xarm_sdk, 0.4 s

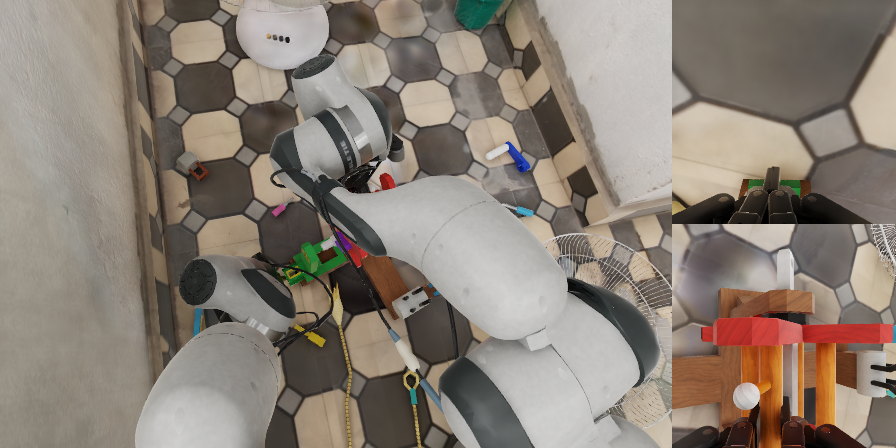R 565 -73 170, -40 -27 -88, -84 -27 47, 18. L 476 129 43, 10 -33 -94, 95 31 0, 0. Camera 308 115 1003, 27 -14 -95, -21 -97 8
right.set_servo_cartesian([565.0, -73.5, 170.1, 152.0, -7.2, -68.4])
right.set_gripper_position(171)
left.set_servo_cartesian([475.8, 129.2, 43.2, -179.7, 20.0, 108.2])
left.set_gripper_position(0)

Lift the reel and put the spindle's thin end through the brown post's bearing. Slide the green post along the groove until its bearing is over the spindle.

right.set_servo_cartesian([565.0, -73.4, 170.1, 152.0, -7.2, -68.4])
right.set_gripper_position(4)
left.set_servo_cartesian([480.0, 117.8, 41.9, -179.6, 19.9, 108.4])
left.set_gripper_position(4)
